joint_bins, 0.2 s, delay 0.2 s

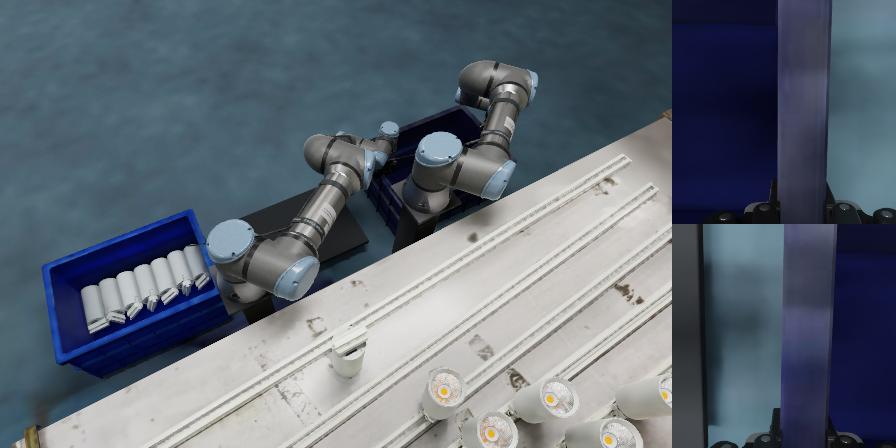R joints -323 -188 -33 -49 90 -52, -385 426 284, -1 0 -100, 2 100 0, 27. L joints 38 -183 -47 -41 90 -52, -371 1006 288, 0 1 -100, 2 100 1, 27. Camera 570 -327 1803, -47 25 -85, 48 88 0

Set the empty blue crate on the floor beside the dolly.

128 140 112 132 128 128 191 128 139 116 129 128 128 191
